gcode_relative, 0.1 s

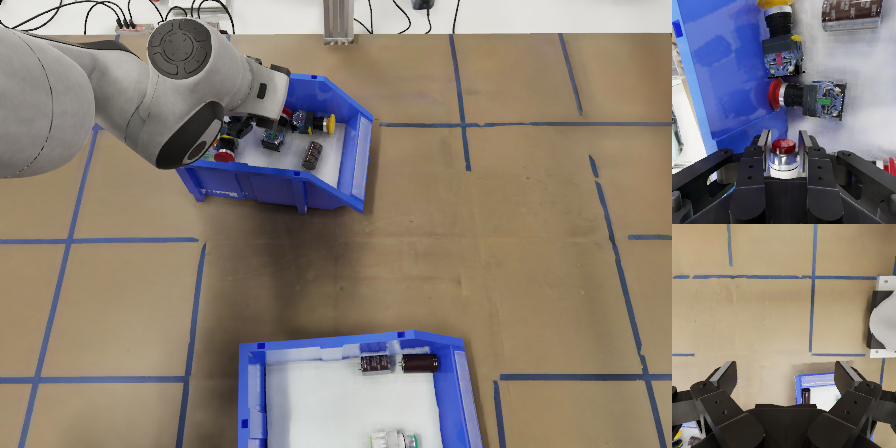R 325 -375 385, -3 0 -100, -100 0 3, 85. L 681 140 104, 44 -8 -89, -85 27 -45, 25. Camera 155 -1 794, 40 0 -92, -1 -100 0

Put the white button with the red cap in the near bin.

T2 G91 G1 X-14.8 Y-5.0 Z21.5 A0.6 B0.6 C-3.5 S0.0
